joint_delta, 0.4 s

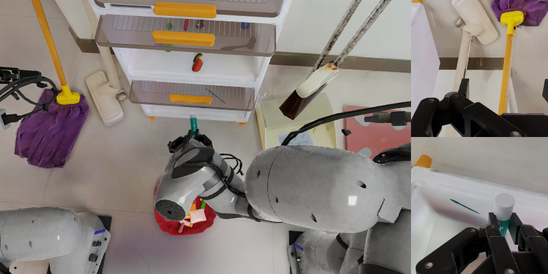R joints 65 7 2 -139 -78 133 119, 327 36 146, 76 -6 -65, -9 98 -19, 21. L joints 7 -63 4 -160 -1 127 9, 351 442 404, 50 2 -86, 0 100 2, 89. Camera 30 -22 969, 33 2 -94, 7 -100 0

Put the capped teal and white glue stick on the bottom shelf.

R511571492541386423780480 L499496499498499497499501
